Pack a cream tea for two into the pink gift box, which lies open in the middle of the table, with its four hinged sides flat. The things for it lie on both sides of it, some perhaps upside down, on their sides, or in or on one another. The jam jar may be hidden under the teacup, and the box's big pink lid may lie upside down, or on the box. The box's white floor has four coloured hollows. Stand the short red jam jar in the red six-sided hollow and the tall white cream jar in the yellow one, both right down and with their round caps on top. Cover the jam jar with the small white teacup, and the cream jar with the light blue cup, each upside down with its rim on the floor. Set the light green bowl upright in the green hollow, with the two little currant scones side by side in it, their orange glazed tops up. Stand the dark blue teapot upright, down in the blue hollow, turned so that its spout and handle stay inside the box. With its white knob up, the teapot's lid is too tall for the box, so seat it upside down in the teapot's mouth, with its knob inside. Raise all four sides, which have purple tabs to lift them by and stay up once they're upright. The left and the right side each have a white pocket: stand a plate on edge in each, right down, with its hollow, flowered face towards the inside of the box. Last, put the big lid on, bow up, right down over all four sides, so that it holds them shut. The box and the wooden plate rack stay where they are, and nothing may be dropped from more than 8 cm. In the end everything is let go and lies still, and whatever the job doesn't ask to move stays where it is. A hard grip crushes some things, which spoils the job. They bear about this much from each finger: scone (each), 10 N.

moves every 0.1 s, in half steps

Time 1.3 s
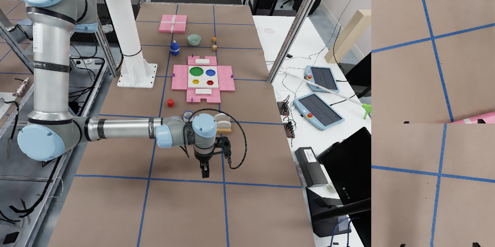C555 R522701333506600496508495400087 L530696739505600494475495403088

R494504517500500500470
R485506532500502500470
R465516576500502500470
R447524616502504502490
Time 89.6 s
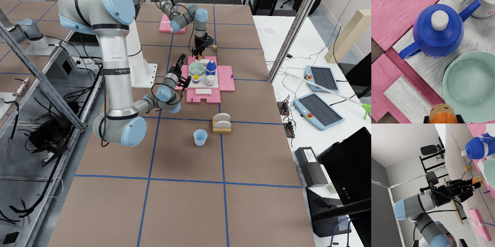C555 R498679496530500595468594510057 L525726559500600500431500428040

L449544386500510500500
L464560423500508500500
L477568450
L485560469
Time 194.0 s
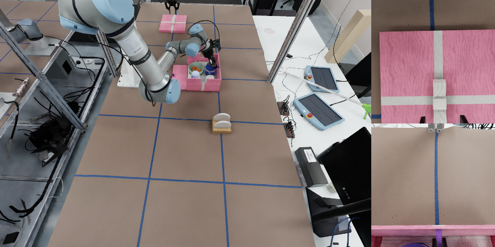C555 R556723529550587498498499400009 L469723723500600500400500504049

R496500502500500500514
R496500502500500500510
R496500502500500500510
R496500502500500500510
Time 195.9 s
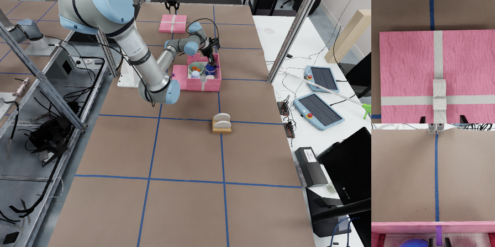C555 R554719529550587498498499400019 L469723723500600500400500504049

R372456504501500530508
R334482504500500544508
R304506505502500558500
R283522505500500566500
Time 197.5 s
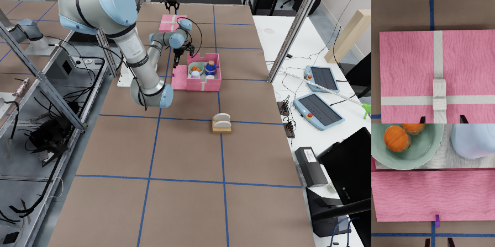C555 R481724531475597500498500400027 L469723723500600500400500504049

R492502501
R494502501
R496502500
hold
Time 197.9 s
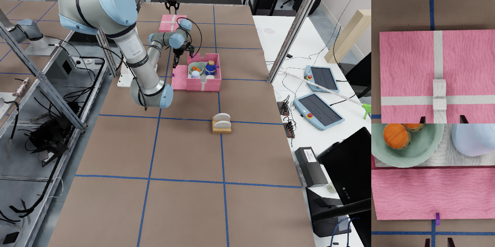C555 R480724531474597500498500400027 L469723723500600500400500504049

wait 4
R498514498
R496528498
R488558497
R482582498
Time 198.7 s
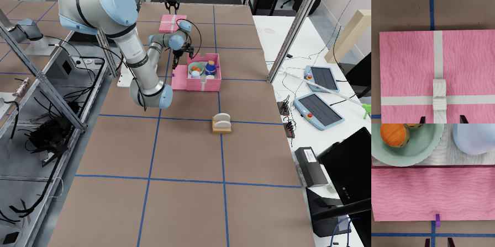C555 R479727531474597500498500400027 L469723723500600500400500504049

R478594498
R476598498
R478584498
R482568500
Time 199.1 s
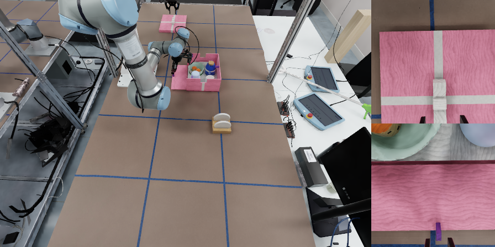C555 R477738531474597500498500400027 L469723723500600500400500504049

R488546499
R492528499
R496514500
R498506500
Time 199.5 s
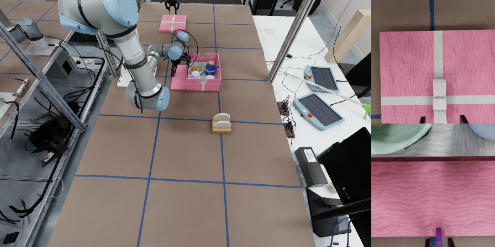C555 R475743531474597500498500400027 L469723723500600500400500504049

R500502500498500498473
R500500500498500498473
R500500500500500500473
hold
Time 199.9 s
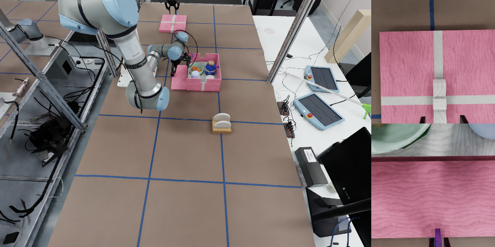C555 R475743530474597500498499400013 L469723723500600500400500504049

R500498502500500500483
R500498502500500500491
R500498502500500500491
R500498502500500500491
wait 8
R502494500
R504488500500500502491
R510472499500500504491
R516456500501500508491
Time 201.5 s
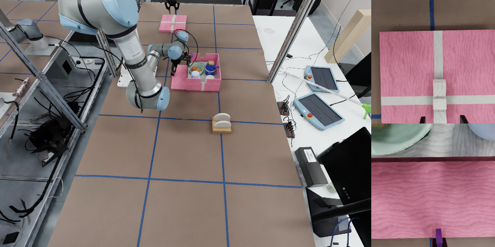C555 R476742531474596500498499400009 L469723723500600500400500504049

R526444500501500510491
R532434499501500512491
R542432500501500514491
R548432499501500514491
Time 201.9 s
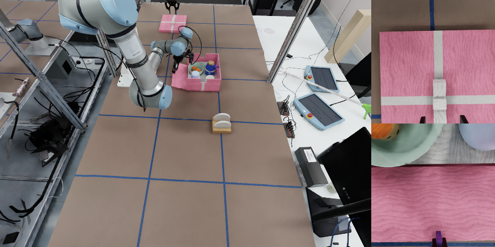C555 R479735531469595500498499400009 L469723723500600500400500504049

R556436499501500514491
R560440498501500514491
R564448498499500514491
R568452497499500514491
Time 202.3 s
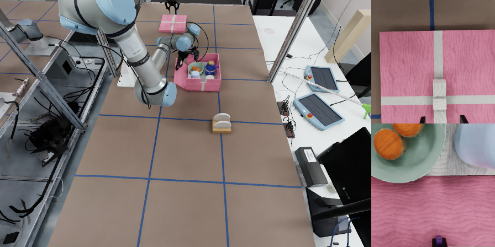C555 R486728531463593500498500400009 L469723723500600500400500504049

R572460497499500514491
R576464497501500514491
R578472499501500514491
R582478498501500514491
